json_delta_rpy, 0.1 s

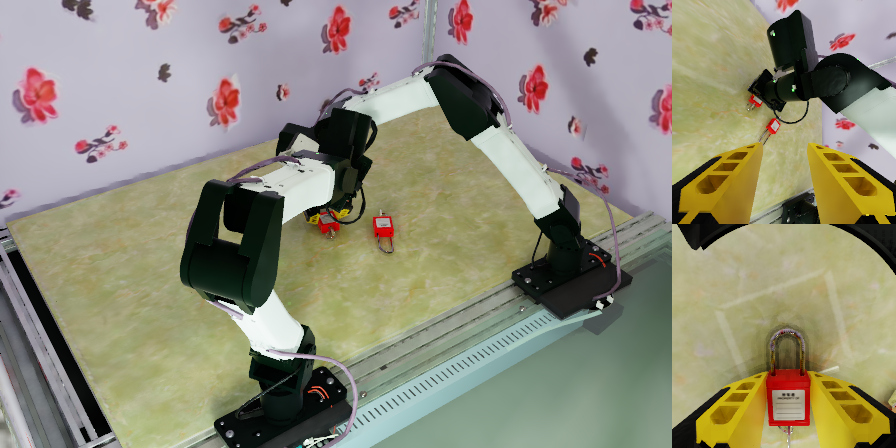R 386 -27 15, 23 -8 -97, -29 -96 1, 38. L 231 43 216, 69 -48 -54, 10 -68 73, 45. Camera -653 644 900, 67 -45 -59, -56 -83 0

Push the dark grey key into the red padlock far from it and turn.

{"right": {"rotation": {"roll": 0.0, "pitch": -0.2, "yaw": 0.0}, "grip": 0.53}}
